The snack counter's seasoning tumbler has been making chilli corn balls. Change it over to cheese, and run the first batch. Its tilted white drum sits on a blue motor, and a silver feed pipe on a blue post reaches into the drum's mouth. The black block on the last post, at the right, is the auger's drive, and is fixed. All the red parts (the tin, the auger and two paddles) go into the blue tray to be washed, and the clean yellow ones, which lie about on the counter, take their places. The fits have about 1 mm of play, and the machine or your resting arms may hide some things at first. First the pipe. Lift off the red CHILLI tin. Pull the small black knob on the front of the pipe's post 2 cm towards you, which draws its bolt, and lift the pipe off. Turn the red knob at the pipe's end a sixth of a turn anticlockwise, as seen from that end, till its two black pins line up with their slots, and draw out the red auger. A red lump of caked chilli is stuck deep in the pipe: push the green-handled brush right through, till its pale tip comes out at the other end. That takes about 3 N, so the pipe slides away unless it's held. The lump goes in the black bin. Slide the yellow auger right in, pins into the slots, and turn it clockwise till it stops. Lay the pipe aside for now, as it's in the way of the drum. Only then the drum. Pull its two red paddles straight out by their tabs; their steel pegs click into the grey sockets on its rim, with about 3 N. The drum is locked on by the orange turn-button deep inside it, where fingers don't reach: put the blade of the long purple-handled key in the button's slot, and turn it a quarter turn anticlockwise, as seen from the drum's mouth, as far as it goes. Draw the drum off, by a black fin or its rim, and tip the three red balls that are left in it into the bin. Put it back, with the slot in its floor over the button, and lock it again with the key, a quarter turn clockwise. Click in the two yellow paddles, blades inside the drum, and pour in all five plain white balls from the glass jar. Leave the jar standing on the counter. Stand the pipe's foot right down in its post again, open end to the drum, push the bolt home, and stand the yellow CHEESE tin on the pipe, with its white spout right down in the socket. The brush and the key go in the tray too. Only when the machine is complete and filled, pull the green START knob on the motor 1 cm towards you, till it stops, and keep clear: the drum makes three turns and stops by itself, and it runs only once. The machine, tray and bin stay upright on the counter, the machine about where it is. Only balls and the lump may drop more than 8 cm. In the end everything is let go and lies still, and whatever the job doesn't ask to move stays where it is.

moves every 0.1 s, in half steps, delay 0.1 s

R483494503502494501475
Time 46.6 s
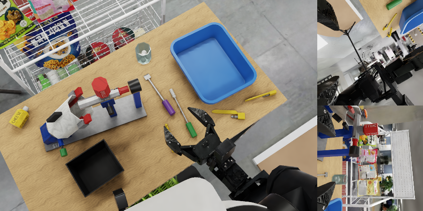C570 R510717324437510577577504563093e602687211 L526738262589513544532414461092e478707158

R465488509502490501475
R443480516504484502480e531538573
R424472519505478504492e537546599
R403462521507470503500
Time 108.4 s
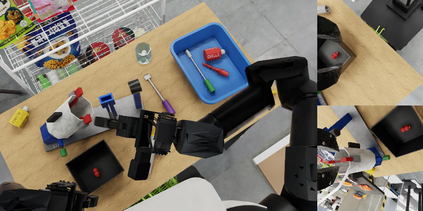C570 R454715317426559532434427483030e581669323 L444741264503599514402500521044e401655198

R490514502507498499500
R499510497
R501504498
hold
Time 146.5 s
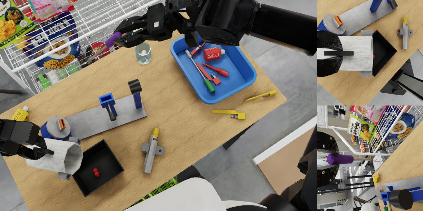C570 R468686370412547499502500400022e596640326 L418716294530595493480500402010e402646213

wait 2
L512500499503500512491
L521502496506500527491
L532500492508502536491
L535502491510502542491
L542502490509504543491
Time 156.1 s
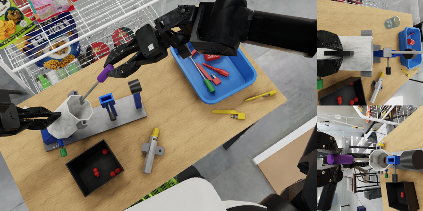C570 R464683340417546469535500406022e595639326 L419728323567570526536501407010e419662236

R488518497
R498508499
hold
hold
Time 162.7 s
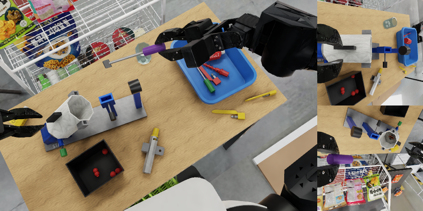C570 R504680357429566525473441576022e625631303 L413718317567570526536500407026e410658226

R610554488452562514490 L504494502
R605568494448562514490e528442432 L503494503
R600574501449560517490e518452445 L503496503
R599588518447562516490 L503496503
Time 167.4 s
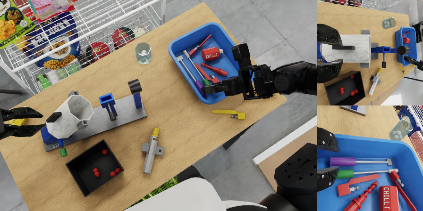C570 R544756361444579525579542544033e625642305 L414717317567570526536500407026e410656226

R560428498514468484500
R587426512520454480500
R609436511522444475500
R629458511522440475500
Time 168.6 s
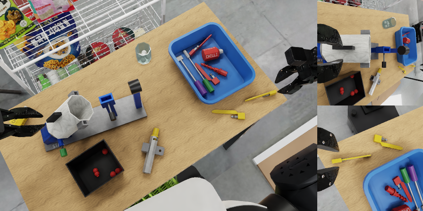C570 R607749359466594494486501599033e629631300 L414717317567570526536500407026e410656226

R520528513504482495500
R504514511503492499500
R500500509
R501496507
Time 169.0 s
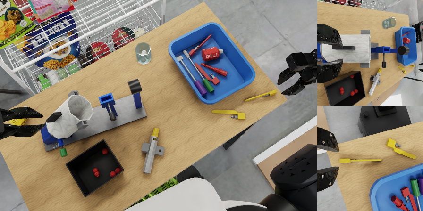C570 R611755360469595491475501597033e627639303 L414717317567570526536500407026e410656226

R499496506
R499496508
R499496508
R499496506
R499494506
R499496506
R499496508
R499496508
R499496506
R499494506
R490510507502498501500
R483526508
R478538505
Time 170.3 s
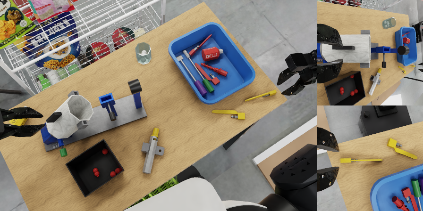C570 R610757360469595491474501596033e626640303 L414717317567570526536500407026e410656226

R484540506502498501500
R490534502
R494524504
R498510504503502499467
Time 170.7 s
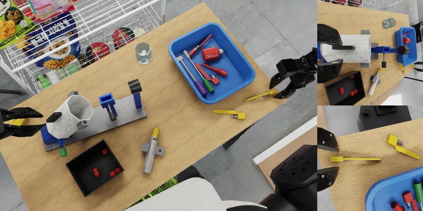C570 R606764359469594490472501596033e624646305 L414717317567570526536500407026e410656226

R500502504502500501467
R503498503500500500478
R502498505501502498490
R499498506502500501490
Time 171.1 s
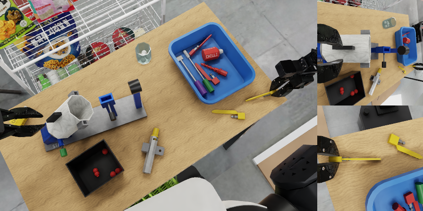C570 R606766359469595491473501596011e624647305 L414717317567570526536500407026e410656226

R499498506502500501490
R502498505
R502496505
R502498505
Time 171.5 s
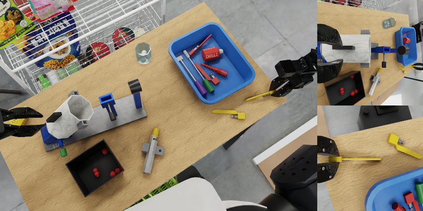C570 R606766359469595491473500596011e624647305 L414717317567570526536500407026e410656226

R502498505
R502496505
R502496505
R502498505
R502498505
R502496505
R502496505
R502498505
R502498505
R502496505
R502476505
R502454505
R487436510509494509490
R467430510514488517490
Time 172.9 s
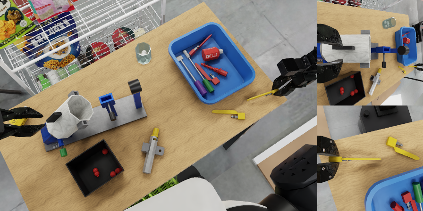C570 R606760359469595491472500596011e626642304 L414717317567570526536500407026e410656226

R439426504522482520490
R415424504531478523490
R394422497533476524490
R388422496536476523490
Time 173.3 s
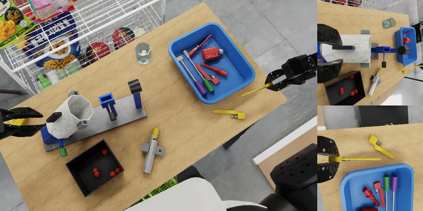C570 R593746359456590503460478589011e629631299 L414717317567570526536500407026e410656226

R383420498538478519490
R383424496537480516490
R380424495536480514490e497450481
R382426496535484511490e496454485
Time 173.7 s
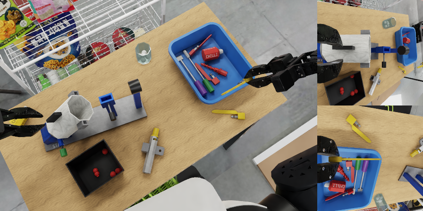C570 R570731359444581518452451573011e631621294 L414717317567570526536500407026e410656226

R381430493533484510490
R380434490532486507490
R376434493532488507490
R373434490532488507490
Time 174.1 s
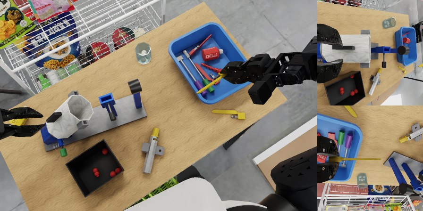C570 R544717358437571532449431551011e630616292 L414717317567570526536500407026e410656226

R373438490531488505490
R371440489529490504490
R369446490530492502490
R368450487530490502490
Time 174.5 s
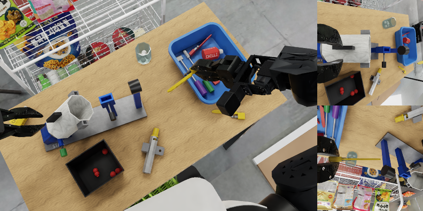C570 R519707357435563543446422532011e628625298 L414717317567570526536500407026e410656226

R369456484530492502490e463608564
R375464486529494500490
R382474485526494501490
R392480492526496501490
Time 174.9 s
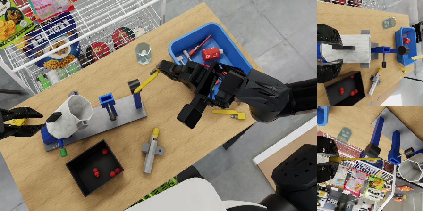C570 R496700354433554551444418513011e620646309 L414717317567570526536500407026e410656226

R392496492526498496490e401646522
R385500493529496493490e385632512
R385516493530498491490
R384522495533498490490
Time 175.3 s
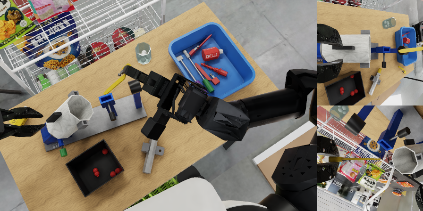C570 R472698352433544560441420494011e599674314 L414717317567570526536500407026e410656226

R402532489531498490490
R425534495527500488490
R439546495516500489490
R445548495506500496490
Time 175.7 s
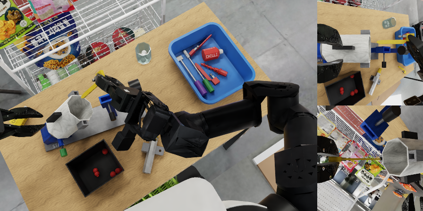C570 R452705348436536568435427477011e577686312 L414717317567570526536500407026e410656226

R448554494
R448558494
R462546496
R476532500e473520477
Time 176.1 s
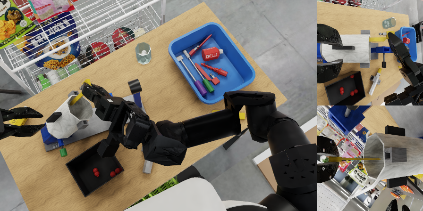C570 R442715346435535567435427476011e567691309 L414717317567570526536500407026e410656226

R489514506e487514485
R498506505
R501496507
R499496506
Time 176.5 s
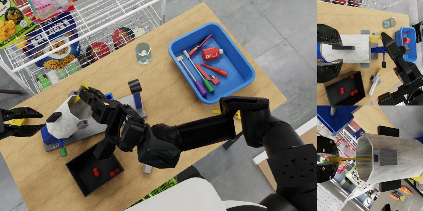C570 R440718346436536568435428476011e564694306 L414717317567570526536500407026e410656226

R499498506
R499498506
R500498504
R500498504
R500498504
R500496504
R500496504
R500498504
R500498504
R500498504
R493504501503500499490
R487510499505500498490
R485514495
R485516495
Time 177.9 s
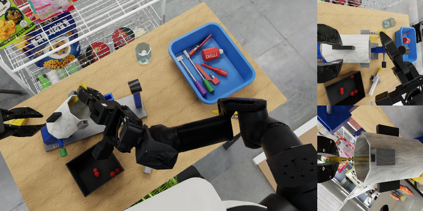C570 R438719345436535568434429475011e562694305 L414717317567570526536500407026e410656226

R486514498
R486516498
R486516498
R486516498
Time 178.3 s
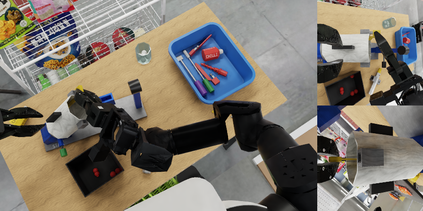C570 R435722345436535569435429475011e560695304 L414717317567570526536500407026e410656226

R492510499
R500504500
hold
hold
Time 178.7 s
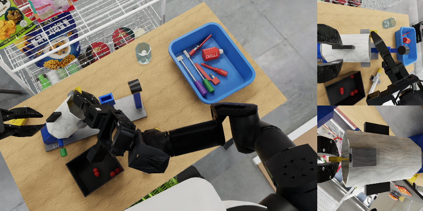C570 R434723344436535569434429475011e558696303 L414717317567570526536500407026e410656226

R499502502500500500514
R499502502500500500511
R502500501500500500509
R500500500
hold
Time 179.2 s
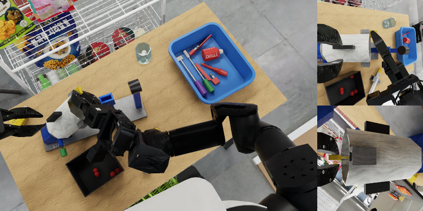C570 R434723344436534568435429475020e558696303 L414717317567570526536500407026e410656226

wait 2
R517494486
R531486470
R546478455492494492522
R558472447484486486522
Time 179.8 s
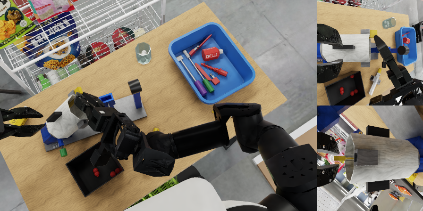C570 R438721340436536568434429475023e563695304 L414717317567570526536500407026e410656226

R585462457470484484516
R603456465460482482506
R615450479458488486500
R622454486458496490500e621428514
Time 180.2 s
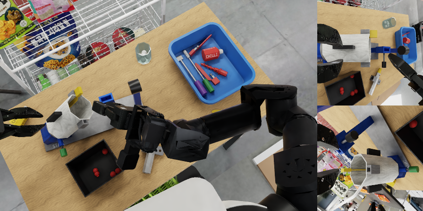C570 R461716332437563546426434487042e586682312 L414717317567570526536500407026e410656226

R628476493459502493500e624428496
R630492503459508495500
R630512512460514496500
R628520517464518497500
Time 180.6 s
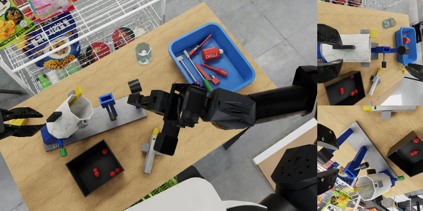C570 R484715331441576528423437509042e607666312 L414717317567570526536500407026e410656226

R628536517463522499500
R626542521464524502500
R627552524464528502500
R628556526464530502500
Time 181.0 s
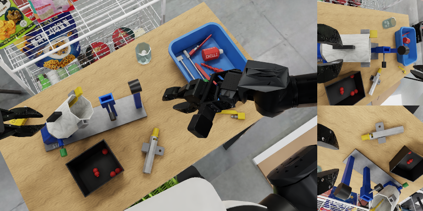C570 R510722334443581514428442539042e624637306 L414717317567570526536500407026e410656226

R630564518463532503500
R630566518463534505500
R630566514462536507500e497476497
R631566516464536508500e496498505
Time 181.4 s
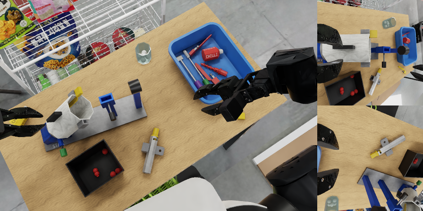C570 R534733337440580505444454568042e626623302 L414717317567570526536500407026e410656226

R633568511463536510500
R632566508461536513500
R634566505460536515500
R634566503462536516500
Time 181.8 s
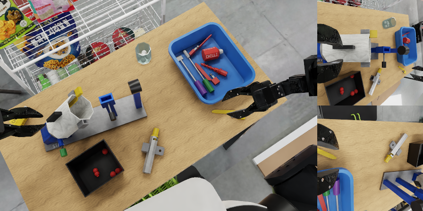C570 R562747338430572498472475593042e626632302 L414717317567570526536500407026e410656226

R621560499467534516500
R607554495470530517500
R580542496478524519500
R564538493484520517500
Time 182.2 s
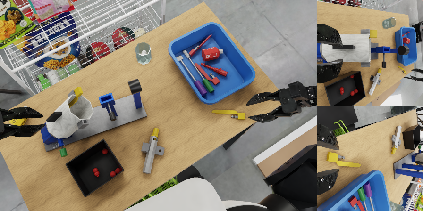C570 R582757337420559499496495600042e627652299 L414717317567570526536500407026e410656226

R534524498493516516500
R515518496498512514500
R504508500499506508500
hold
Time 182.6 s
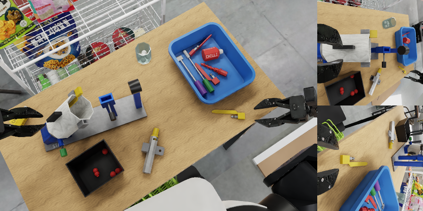C570 R586760336414551504504500600042e626666295 L414717317567570526536500407026e410656226

R501498507
hold
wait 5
R484508502
R469516501
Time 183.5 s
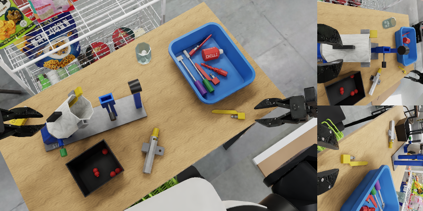C570 R586760337414551505505499600042e625667294 L414717317567570526536500407026e410656226

R457522498
R455526498
R461520498
R472514499
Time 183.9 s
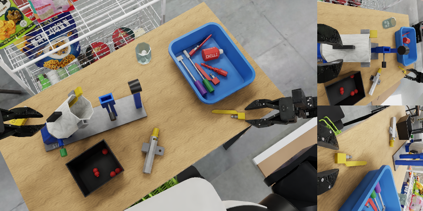C570 R577765338414551505505499600042e624669295 L414717317567570526536500407026e410656226

R487506499499500502460
R495502496499500502460
R501502498500500500469
R501502498500500500477
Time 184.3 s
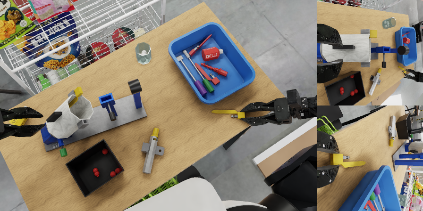C570 R575766338414550505505500600024e623670295 L414717317567570526536500407026e410656226

R501500498500500500477
R501500498500500500477
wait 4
R501480498
R501458498
R496454494494490504490
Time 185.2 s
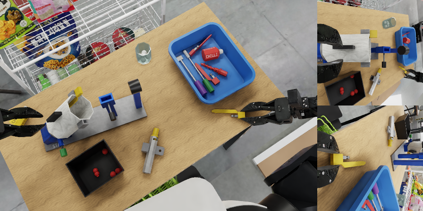C570 R575762338414550506506499600024e624667296 L414717317567570526536500407026e410656226

R487464485490480509490
R467470490489474510490
R455476489488472512490
R426470480488470517490
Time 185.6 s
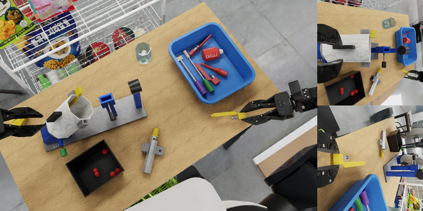C570 R570756333411543484486509599024e623665299 L414717317567570526536500407026e410656226

R404468470486468518490
R384462466486472516490
R376458465487476514490
R375452462488482512490
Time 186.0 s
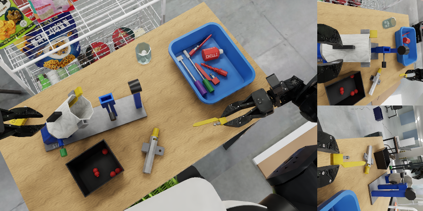C570 R552750326413533464467516593024e619668302 L414717317567570526536500407026e410656226

R373452466490486509490
R375448466489490506490
R372442472489494504490
R376440473491498500490
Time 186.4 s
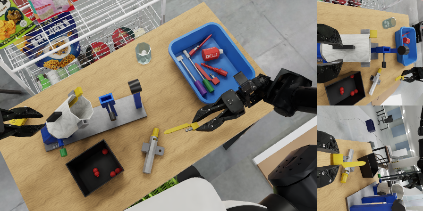C570 R523741319415525454459524588024e617665306 L414717317567570526536500407026e410656226

R376436478493502497490e496488509
R380432484492506492490e498488510
R379426488493510490490
R382422494493512486490
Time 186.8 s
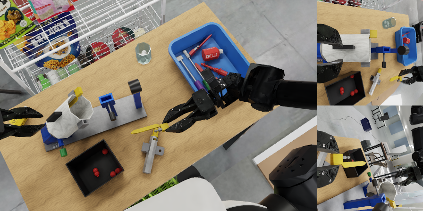C570 R498729316414529458467533589024e615662309 L414717317567570526536500407026e410656226

R384418499495514482490
R389412510498516475490
R395410515501516472490
R409410527510510467490
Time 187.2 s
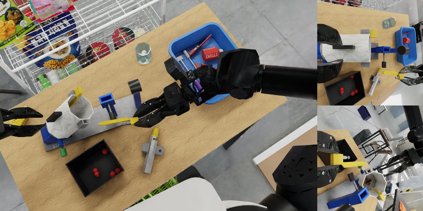C570 R476715319416545468487541591024e605660317 L414717317567570526536500407026e410656226

R422418533514504463490
R440430546526494461490
R457446547533484460490
R474472539538476460490e363436538
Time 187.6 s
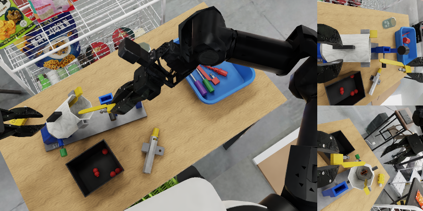C570 R465704324433569474495531595024e585656326 L414717317567570526536500407026e410656226

R484488530541468461490e380424523
R490504517540464465490
R493510510541462468490
R497516503531470474490
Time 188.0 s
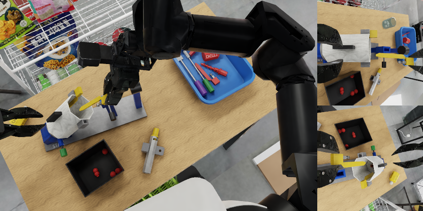C570 R462703329459590484477506597024e561643331 L414717317567570526536500407026e410656226

R496512498523478482490
R483524495513490490490e464472493
R468534484e464492493
R460548482
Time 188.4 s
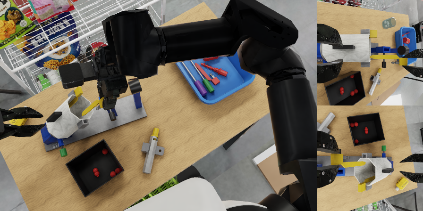C570 R458707328471595492464496593024e551635330 L414717317567570526536500407026e410656226

R453556477
R462548477
R475534487
R486514496
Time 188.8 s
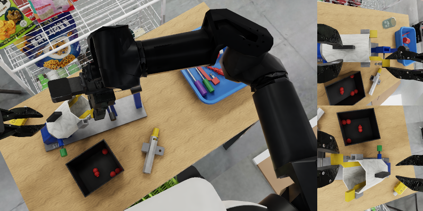C570 R450717323471595493464497593024e542639327 L414717317567570526536500407026e410656226

R496506500e498492499
Re502488501
R500498504
hold
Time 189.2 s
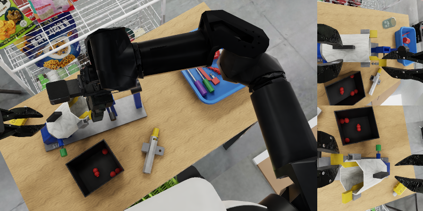C570 R449718323471595492465497593024e541639327 L414717317567570526536500407026e410656226

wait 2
R496506500497498501490
R489512500
R489516500
R488516492
